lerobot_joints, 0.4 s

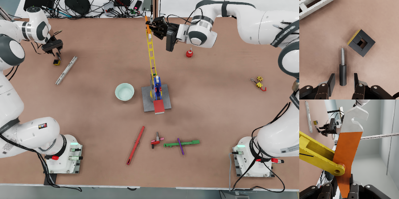R joints -1 38 46 -98 123 150 118, 606 46 326, 36 93 -6, 11 2 99, 26. L joints 21 46 -9 -91 21 131 144, 654 715 20, -10 13 -99, -58 80 16, 39. Camera -124 9 1060, 38 3 -93, 2 -100 -3
{"right_j1.pos": -1.2, "right_j2.pos": 37.5, "right_j3.pos": 46.3, "right_j4.pos": -97.9, "right_j5.pos": 123.4, "right_j6.pos": 150.2, "right_j7.pos": 117.9, "right_grip.pos": 29, "left_j1.pos": 20.6, "left_j2.pos": 45.5, "left_j3.pos": -9.4, "left_j4.pos": -90.7, "left_j5.pos": 21.4, "left_j6.pos": 130.5, "left_j7.pos": 143.7, "left_grip.pos": 44}

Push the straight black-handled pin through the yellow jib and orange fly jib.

{"right_j1.pos": -1.2, "right_j2.pos": 37.5, "right_j3.pos": 46.3, "right_j4.pos": -97.9, "right_j5.pos": 123.4, "right_j6.pos": 150.2, "right_j7.pos": 117.9, "right_grip.pos": 0, "left_j1.pos": 20.9, "left_j2.pos": 46.6, "left_j3.pos": -9.9, "left_j4.pos": -89.4, "left_j5.pos": 21.5, "left_j6.pos": 130.5, "left_j7.pos": 143.7, "left_grip.pos": 0}
